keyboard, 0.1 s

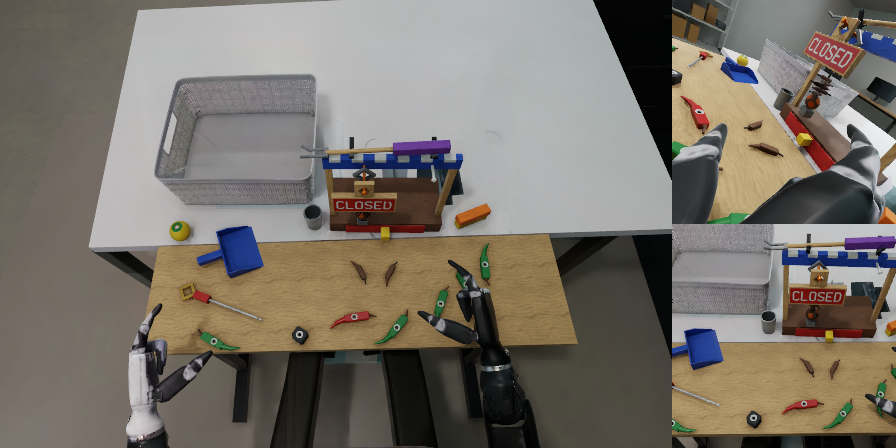R 150 760 249, -85 -1 53, 47 -46 75, 93, tips 2 65 170, 5 170 181, -10 96 122, -27 101 119, -48 106 117. L -277 693 162, 72 -7 69, -63 -49 60, 95, tips -7 73 166, -6 181 169, 7 109 114, 24 112 115, 42 111 114. Camera 862, -4 89 45, 100 4 0

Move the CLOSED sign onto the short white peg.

R> a4 r4 w6 i2 e1 l3
